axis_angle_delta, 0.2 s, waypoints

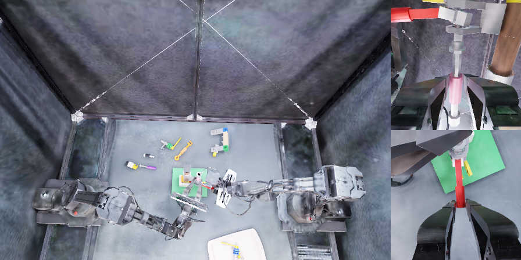R 62 -86 87, 19 46 -87, 94 -35 2, 11. L 80 -17 150, 93 -35 10, 35 93 -4, 16. Camera -214 17 1256, 43 -1 -90, 2 -100 3

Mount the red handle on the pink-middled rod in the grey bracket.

right position: 0.0 0.0 0.0; rotation: 0.53 -0.22 0.82 0.1; gripper: 0.0
left position: 0.1 -0.2 -1.6; rotation: 0.72 0.69 -0.07 0.8; gripper: 0.0
